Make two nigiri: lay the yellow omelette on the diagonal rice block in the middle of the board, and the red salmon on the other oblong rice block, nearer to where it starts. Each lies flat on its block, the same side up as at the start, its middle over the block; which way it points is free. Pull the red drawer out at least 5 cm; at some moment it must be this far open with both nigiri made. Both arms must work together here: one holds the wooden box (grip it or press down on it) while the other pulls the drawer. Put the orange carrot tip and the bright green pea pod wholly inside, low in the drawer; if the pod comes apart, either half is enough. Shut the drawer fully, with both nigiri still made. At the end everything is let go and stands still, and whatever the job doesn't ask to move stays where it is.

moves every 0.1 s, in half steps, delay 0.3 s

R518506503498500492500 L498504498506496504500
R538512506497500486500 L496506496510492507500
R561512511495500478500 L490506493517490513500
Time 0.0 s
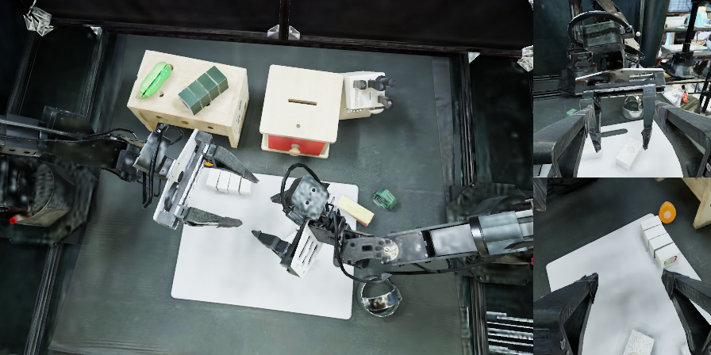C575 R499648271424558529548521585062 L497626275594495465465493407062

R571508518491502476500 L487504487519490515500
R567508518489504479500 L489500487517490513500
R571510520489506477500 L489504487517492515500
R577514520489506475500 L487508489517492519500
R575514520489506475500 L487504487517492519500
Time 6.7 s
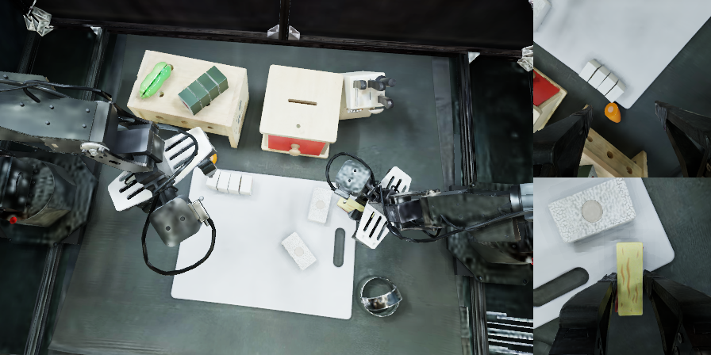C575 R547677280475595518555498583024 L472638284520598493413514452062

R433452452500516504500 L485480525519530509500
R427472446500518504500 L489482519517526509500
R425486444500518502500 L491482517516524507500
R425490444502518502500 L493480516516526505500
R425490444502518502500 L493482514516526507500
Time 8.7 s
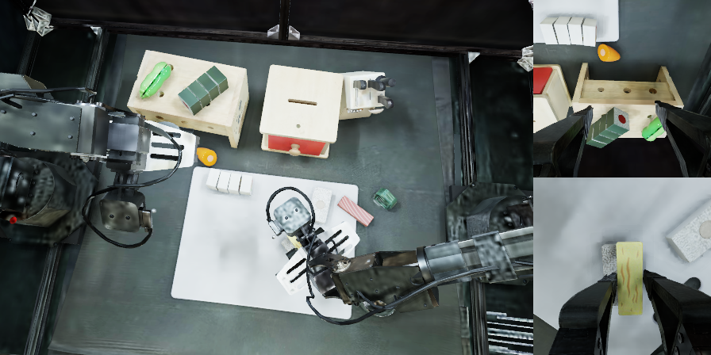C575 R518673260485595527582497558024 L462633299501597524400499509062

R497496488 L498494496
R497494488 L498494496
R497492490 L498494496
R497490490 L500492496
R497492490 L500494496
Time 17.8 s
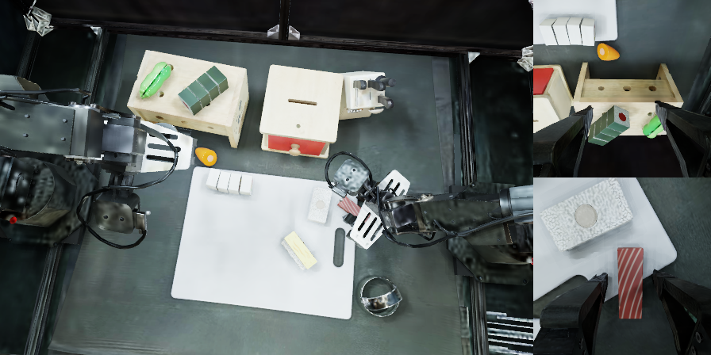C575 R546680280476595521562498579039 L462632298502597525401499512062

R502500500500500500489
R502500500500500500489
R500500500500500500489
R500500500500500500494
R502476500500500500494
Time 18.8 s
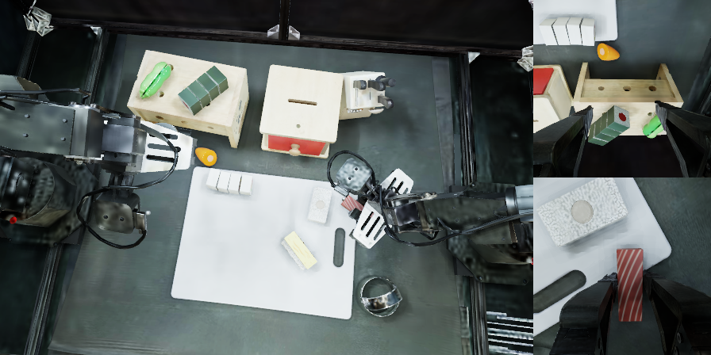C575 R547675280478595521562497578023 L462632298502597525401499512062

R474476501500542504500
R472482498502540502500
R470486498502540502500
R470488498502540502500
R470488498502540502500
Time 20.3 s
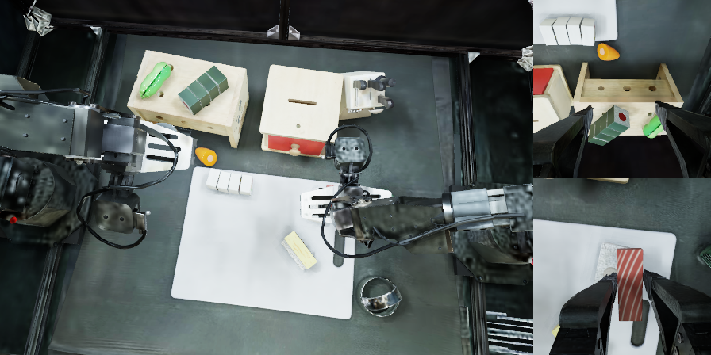C575 R533668284505595531600497492023 L462632298502597525401499512062

R482506501500512502500
R482504503500506502500
R486504503
R488504503
R490504503
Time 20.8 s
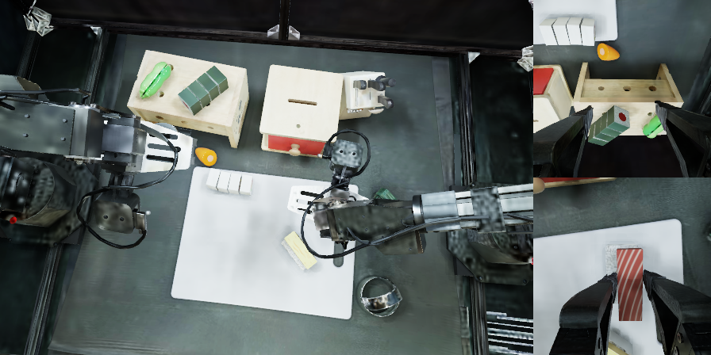C575 R531671284511595530597496476023 L462632298502597525401499512062

R492508502
R494504502
R496498504
R498494504
R498494504
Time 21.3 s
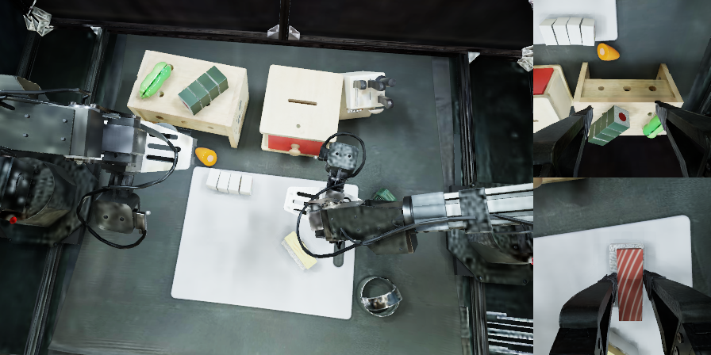C575 R530674283511595530597497475024 L462632298502597525401499512062

R498494504
R498494504
R498494504
R498494504
R498494504
R498494504
R498494502
R498494502
R498494502
R498494502
R498494500
R498494500
R498494500
R498494500
R498494500
R498494500
R498494500
R496494500
R498496500
R498496500
R498496500
R496494500
R498496500500500502519 L500500500500498500494
R498496500500500502519 L500500500500500500494
R498496500500500502512 L500500500500500500490
L502500500500500500493
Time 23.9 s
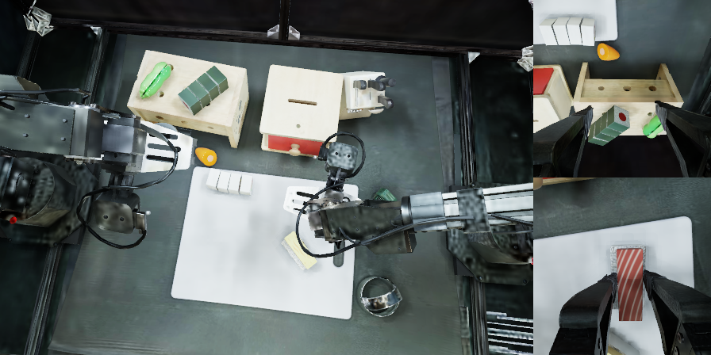C575 R530674284511595530597497475029 L462632298502597525401499512059

hold
hold
hold
hold
hold
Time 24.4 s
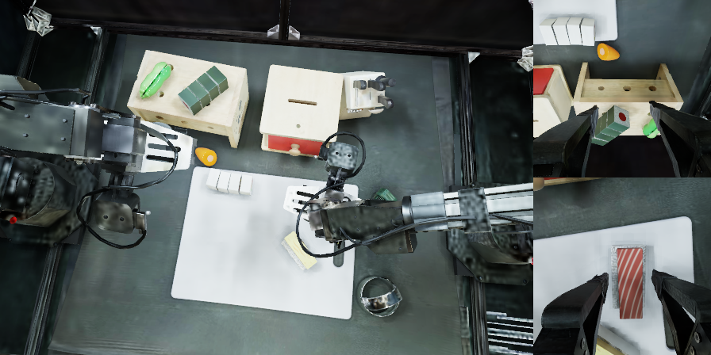C575 R529673284510595530597498474041 L462632298502597525401499512050

hold
R500478500498500500500
R500454500496500500500
R498430502492500502500
R494418504490500503500
R496426506490500503500
R491432521488500503500
R488434535486500503500
R486440541488500503500
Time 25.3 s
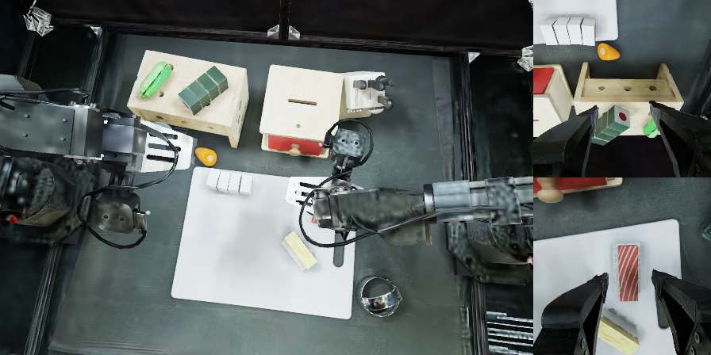C575 R529660285509596526597498474041 L462632298502597525401499512050

R485456555488502505500 L512504501
R480472565488500505500 L524510501
R478480575486500505500 L530512500
R483492553490500501500 L524508501
R483500553492500500500 L536512502
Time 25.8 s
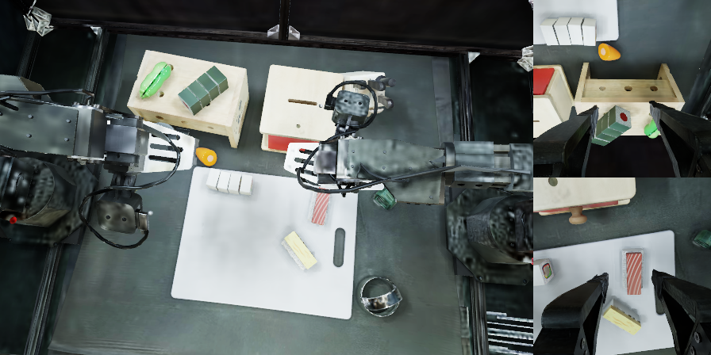C575 R527649295506598517597498475041 L464633298502597525401499512050

R477504559490498501500 L552518503
R476506575490500501500 L566524502
R483506559492502500500 L548516505
R483506557492500502500 L550514505
R477506561490498503500 L560518505
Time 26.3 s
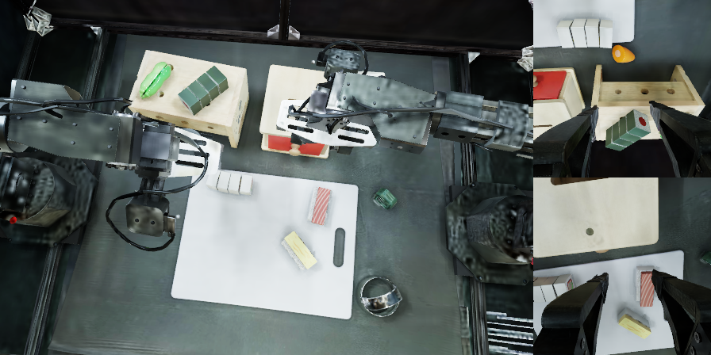C575 R523647309505599510597498475041 L474637298502597525401498513050

R476504577490498503500 L570524506
R483504561492500500500 L550516507
R481504559492500502500 L555514509
R475504561490498503500 L564516506
R476506573488498503500 L574522506
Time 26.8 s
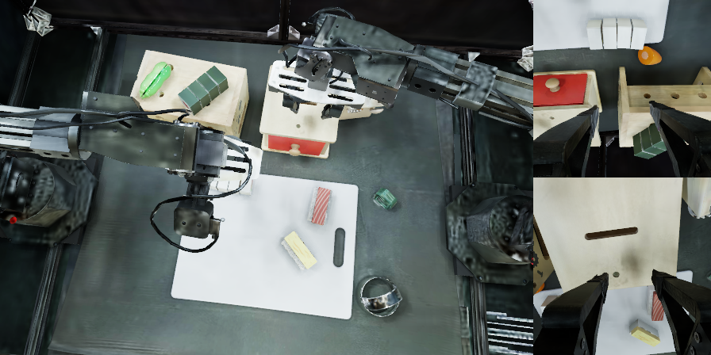C575 R521647324504600504596497474041 L486642298501597525401498512050

R483512563490500503500 L576522506
R487520547494500502500 L577522508
R486526533 L577522510
R485528517 L573528514
R488528509 L567534518
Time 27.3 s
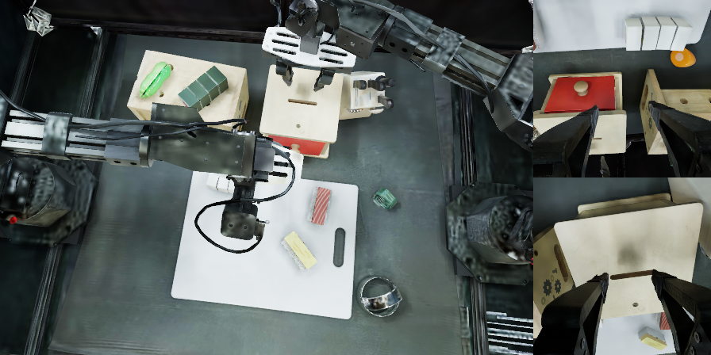C575 R517649337503600498596496474041 L502648298501597525401498512050

R490520505 L551524517
R496526500 L535532524
R500532498 L526540531
R500526498 L516530527
R498516498 L510524528
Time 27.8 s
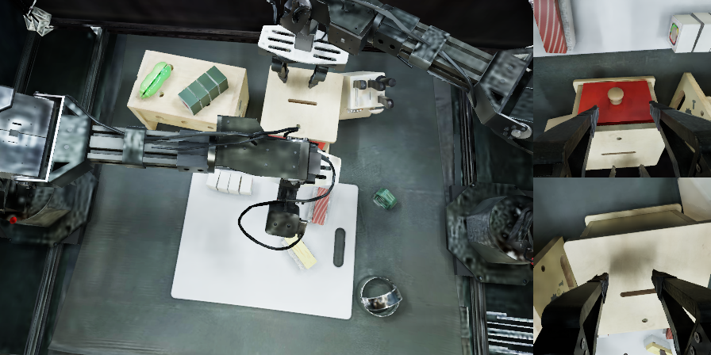C575 R516653339502600498597497474041 L515657300501597525401498512050

R500516498 L505524524
R500516498 L501526524
R500516498 L495526522
R500516496 L495522518
R502516498 L495518516
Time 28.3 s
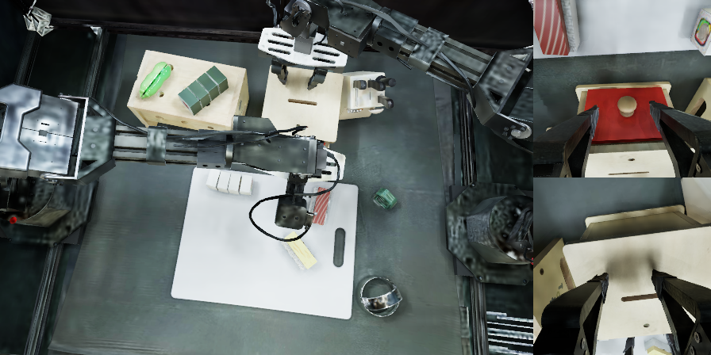C575 R515654339502600499597498474041 L518666304502597525401499512050

R502516498 L493512514
R502516498 L493508512
R502516498 L493508512
R502516498 L493510514
R502518498 L495510514
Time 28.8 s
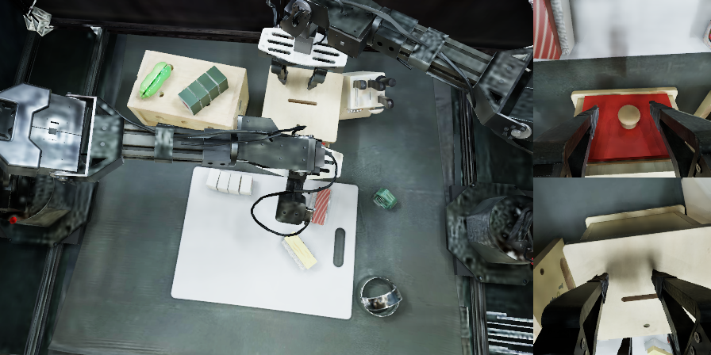C575 R515654339502600499597498474041 L519670306502597525401499512050

R502516498 L493506512
R502516498 L493500510
R502516498 L492496508
R502516498 L492496506
R502516498 L492496506
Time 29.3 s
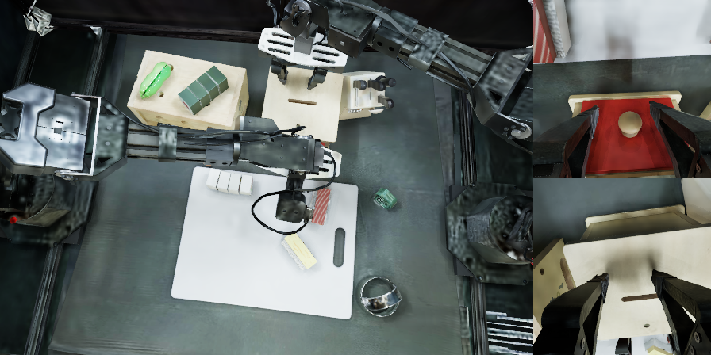C575 R515654339502600499597498474041 L519673307502597525401499512050

R502516498 L492494506
R502516498 L492494508
R502516498 L496490506
R502516498 L498490504
R502516498 L498490502
R500516496 L498490502
R502516498 L500488502
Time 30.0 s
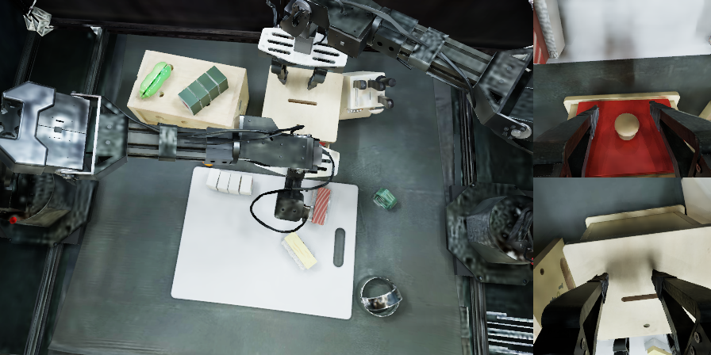C575 R515654339502600499597498474041 L518674308501597525401498512050

R502516498 L502488500
R502516498 L502488502
R502516498 L502488500
R502516498 L500488500
R502516498 L502488502
R502516498 L502488500
R502516498 L502488500
R500514498 L502488500
R502516498 L502488500
R502516498 L502488500
R502516498 L502488500
R502516498 L500492500
R502516498
R502516498
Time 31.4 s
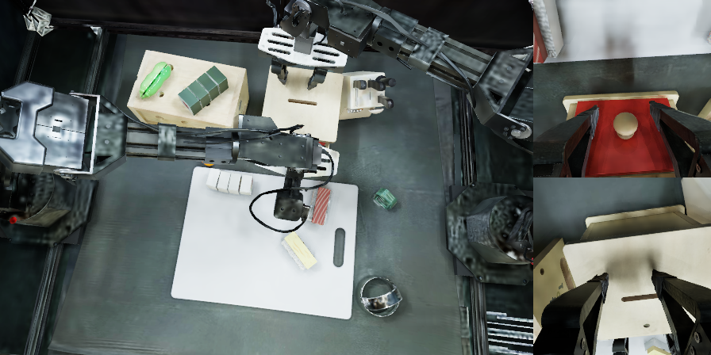C575 R515654339502600499597498474041 L518673308502597525401499512050

R502518496
R500516496 L498498506500500500493
R500516498 L499496512500500500493
R500516498 L501494510500498500486
R502518498 L500496506500498500486
R500516498 L502496502500500498486
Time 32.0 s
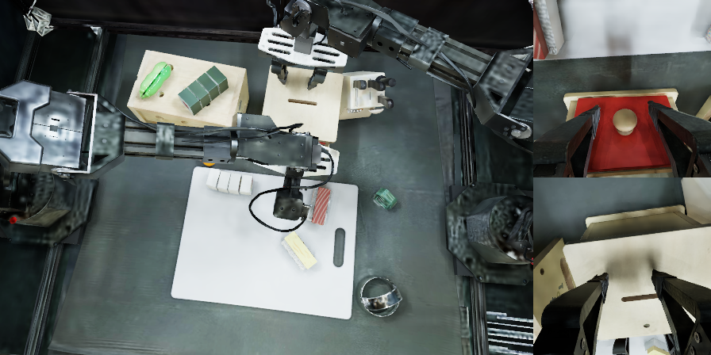C575 R515654339502600499597498474041 L518673309502597525401499512044

R502518496 L504498500500500498486
R502516498 L504498498500500498486
R502516498 L502498498500500500486
R502516498 L500498500500500500487
R502514498 L500500500500500500493
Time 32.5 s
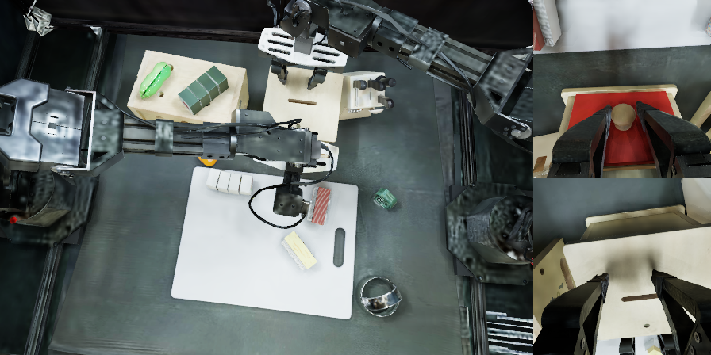C575 R515654339502600499597498474041 L517672310502597525401499512022

R502516498 L499498482500500500493
R502518496 L496498464500500500493
R502516498 L493500446
R502516498 L490498436
R502516498 L495498452
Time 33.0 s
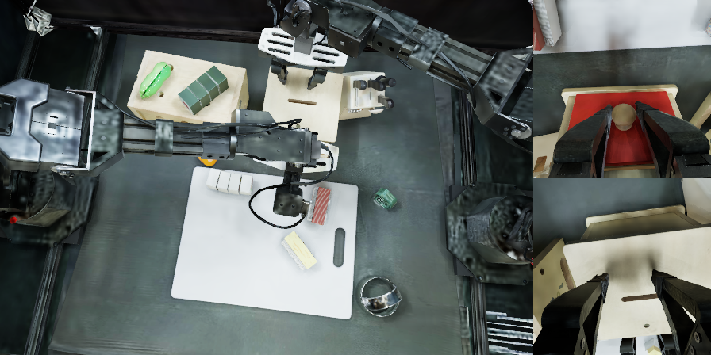C575 R515654339502600499597498474041 L517672309502597525401499512022

R502516498 L496500458
R502516498 L496498460
R502516498 L496498458
R502518498 L496498464
R502516498 L496498468
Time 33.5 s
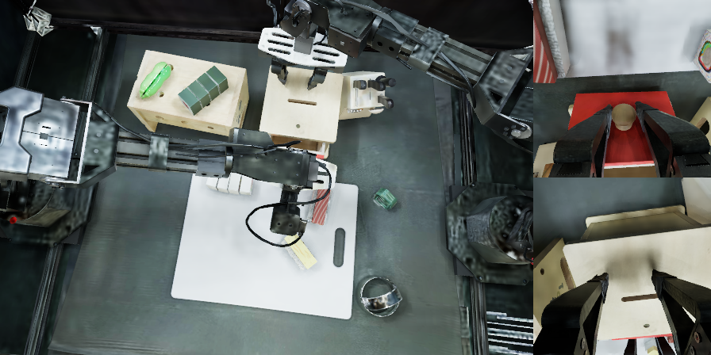C575 R515654339501600499597498474041 L516672300502597525401499512022

R502516498 L496498472
R502516498 L496498470
R502516496 L496498470
R502516498 L496500470
R502516498 L499498476
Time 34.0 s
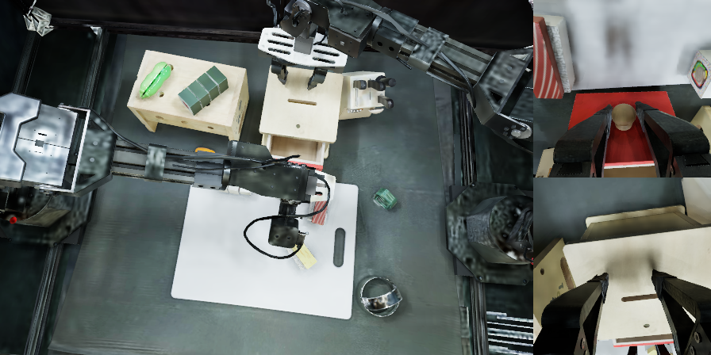C575 R515654339501600499597498474041 L515672295502597525401499512022

R500516496 L499500482
R502516498 L499500488
R502518496 L499500488
R502514498 L499498488
R502516498 L499500486
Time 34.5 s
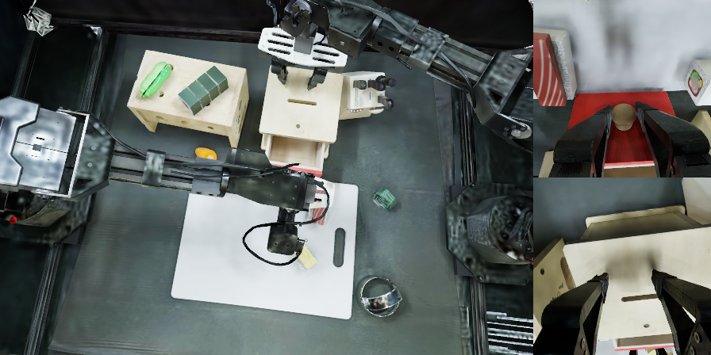C575 R515654339501600499597498474041 L515672293502597525401499512022

R502516498 L499500488
R502516498 L499498488
R502514498 L499500488
R502516498 L499498490
R502516498 L500498492
R502516498 L500498492
R502516498 L500498492
R502516498 L500498492
R502516498 L500500494
R502516498 L502500494
R502516498 L500498494
R502516498 L500498494
R502516498 L500500494
R502516496 L500500496
R502516498 L500498494
R502516498
R502514498
R502516498
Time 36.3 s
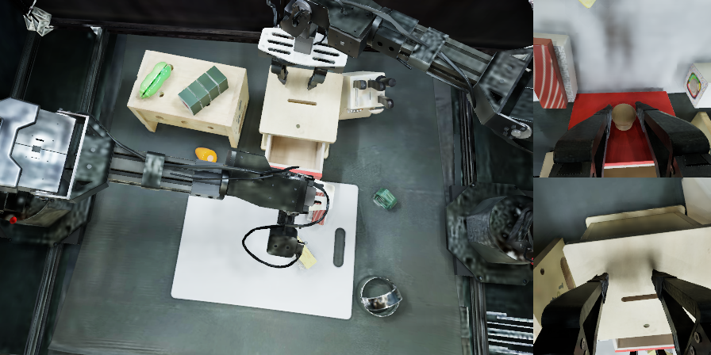C575 R515654339501600499597498474041 L515672292502597525401499512022

R500516496
R502516498
R502496498 L502498500500500500539
R502474498 L502500500500500500539
R500446498 L502500500500500500528
R496424500 L502502502500500498509
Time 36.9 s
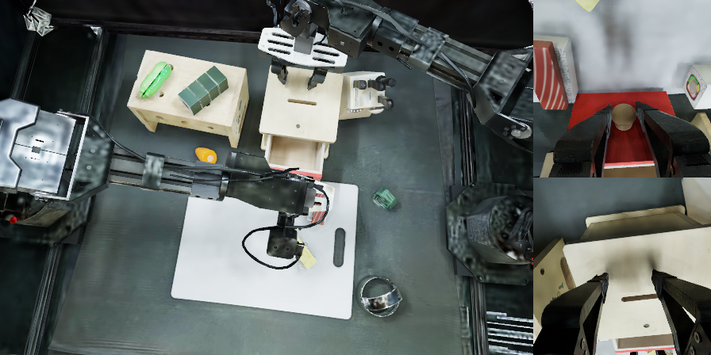C575 R516654339502600498597498474041 L515672292502597525401499512033

R496424500
R508410498 L502478502502502500500
R518394493 L500458502504506500500
R539406484 L502434504506510498500
R557420479500498506500 L502422504506512496500
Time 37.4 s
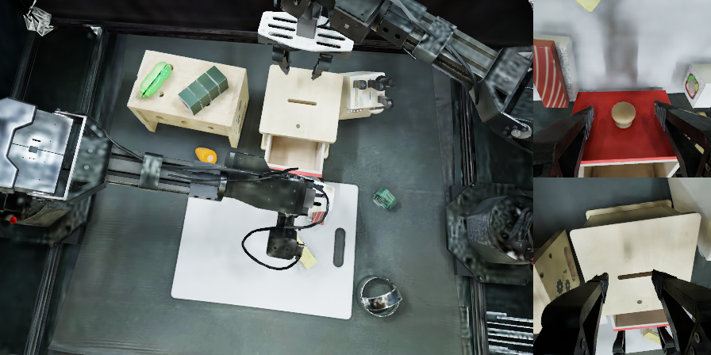C575 R516641339504600497596495474041 L514671291502597525401499511060

R561442475 L502422508508512496500
R566464470 L493426512508512496500
R572482468 L483432519508514496500
R572490468 L475436521508514498500
R572492470 L460452530508514500500
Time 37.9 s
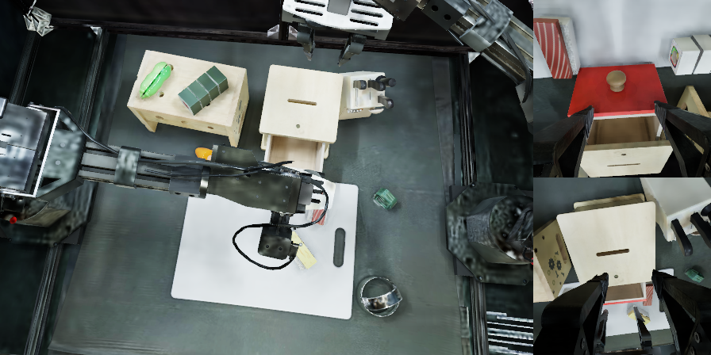C575 R528627334503600497596496474041 L513655292505596529402500518060

R570494470 L446464539510514499500
R570496468 L440470545510512499500
R549498477 L458482538506508500500
R547500479 L454494543506508502500
R557502475 L445502547506510502500
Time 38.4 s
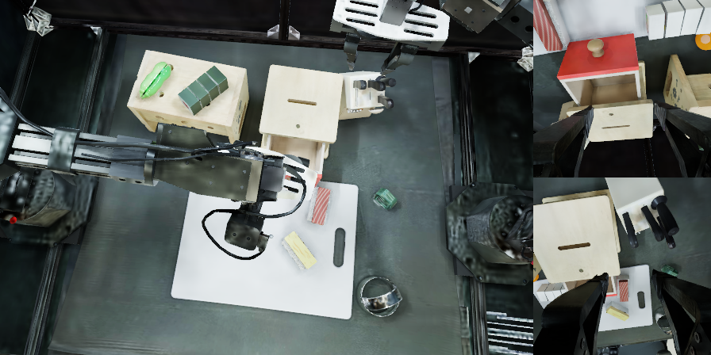C575 R544624328502600497597497474041 L504642297512593534404502529060

R565500472 L435500554508510502500
R547502479 L452504543506506502500
R547504479 L452506543506506502500
R555506475 L444508545506510504500
R565502472 L435504554508510502500
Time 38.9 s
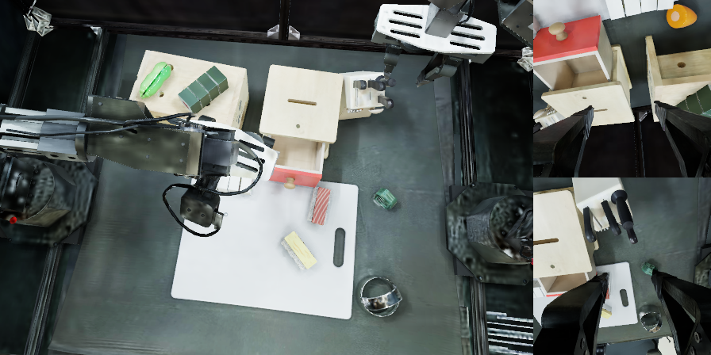C575 R557623323502600498596498474041 L492637304517592536406503535060

R547504479 L452508543506506502500
R539506482 L450510541506506504500
R539508480 L444510543506510506500
R545506480 L435506552508510504500
R533508484 L452510541506506504500
